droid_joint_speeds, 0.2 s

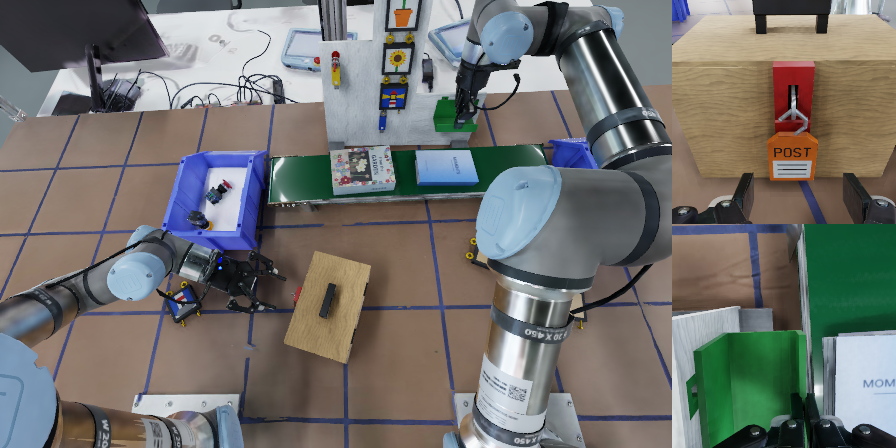R joints 84 -38 41 -82 -92 -273, 779 -327 142, -21 0 -98, -98 5 21, 5. L joints -70 -103 -132 -82 46 148, 341 155 82, -26 -83 -50, -96 30 0, 66. Camera 183 -26 814, 41 5 -91, -1 -100 -6

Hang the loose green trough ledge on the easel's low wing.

[0.00, 0.00, 0.00, 0.00, 0.00, 0.00, 0.82, 0.00, 0.00, 0.00, 0.00, 0.00, 0.00, 0.25]
